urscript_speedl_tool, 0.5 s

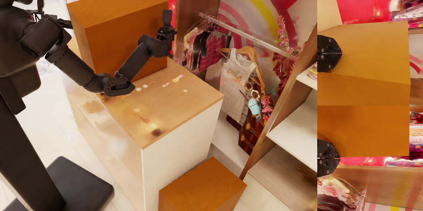R 63 609 1248, 9 22 97, 100 0 -9, 0. L -436 618 1269, 96 21 19, 19 0 -98, 0. Camera 1457, 1 70 72, 100 -2 0

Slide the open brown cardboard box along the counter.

speedl(in_tool([-0.001, 0.000, 0.001, 0.00, 0.00, 0.00]), a=5) # right
rq_move(255) # right
speedl(in_tool([-0.001, 0.000, 0.001, 0.00, 0.00, 0.00]), a=5) # left
rq_move(255) # left
